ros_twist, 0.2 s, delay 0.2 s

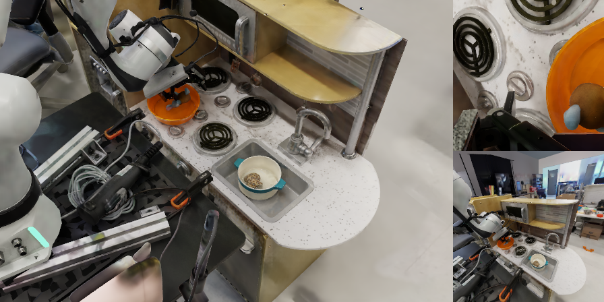R 588 251 134, 44 -27 -86, -74 44 -51, 88. Camera 7 -624 1136, 40 49 -77, 78 -63 0

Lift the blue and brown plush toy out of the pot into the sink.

twist: {linear: {x: 0.002, y: -0.002, z: -0.001}, angular: {x: 0.00, y: 0.00, z: 0.00}}
gripper: {position: 0.088}
